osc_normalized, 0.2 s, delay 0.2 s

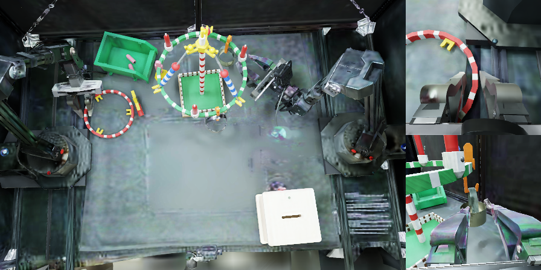R 258 -143 124, 68 73 9, 73 -68 1, 28. L 144 396 14, -62 -3 -78, -4 100 -1, 19. Camera -165 19 1052, 21 -1 -98, -4 -100 0

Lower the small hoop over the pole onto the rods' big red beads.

[0.000, 0.000, 0.000, 0.000, 0.000, 0.000, 0.03, 0.000, 0.000, 0.000, -0.005, 0.005, 0.002, 1.00]
